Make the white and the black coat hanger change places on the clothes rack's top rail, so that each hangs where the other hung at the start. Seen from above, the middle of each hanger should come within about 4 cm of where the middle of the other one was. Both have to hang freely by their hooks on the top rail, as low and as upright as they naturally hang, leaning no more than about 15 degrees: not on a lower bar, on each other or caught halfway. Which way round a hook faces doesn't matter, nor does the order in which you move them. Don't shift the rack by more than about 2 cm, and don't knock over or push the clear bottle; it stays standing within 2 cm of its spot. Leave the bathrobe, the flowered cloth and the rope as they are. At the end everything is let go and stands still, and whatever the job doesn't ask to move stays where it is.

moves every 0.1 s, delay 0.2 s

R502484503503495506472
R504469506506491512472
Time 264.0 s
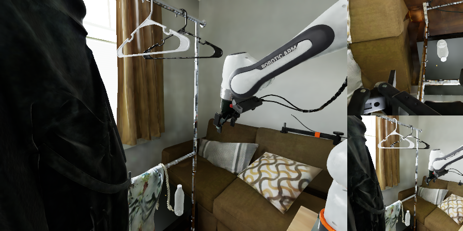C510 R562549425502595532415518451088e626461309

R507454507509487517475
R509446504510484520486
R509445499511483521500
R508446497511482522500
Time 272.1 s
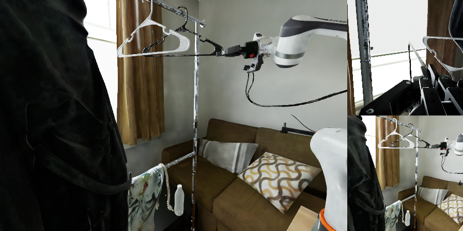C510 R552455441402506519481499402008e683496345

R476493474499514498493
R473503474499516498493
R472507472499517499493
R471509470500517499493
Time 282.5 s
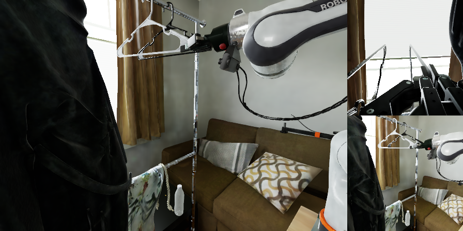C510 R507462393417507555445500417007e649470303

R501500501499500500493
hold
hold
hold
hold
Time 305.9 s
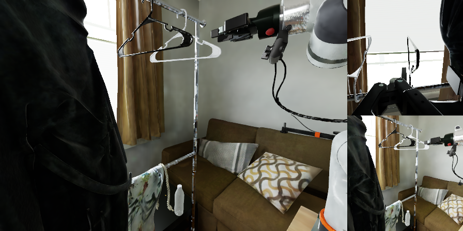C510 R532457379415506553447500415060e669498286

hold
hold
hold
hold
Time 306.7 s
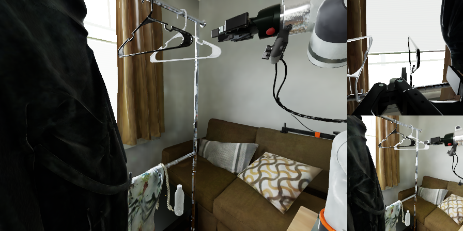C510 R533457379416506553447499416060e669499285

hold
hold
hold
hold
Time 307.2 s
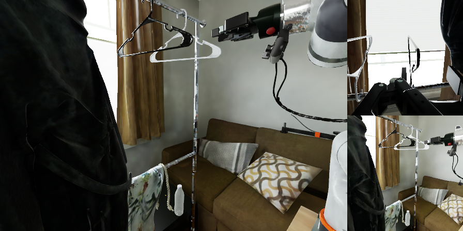C510 R533457379416506553447499415060e669499285

done
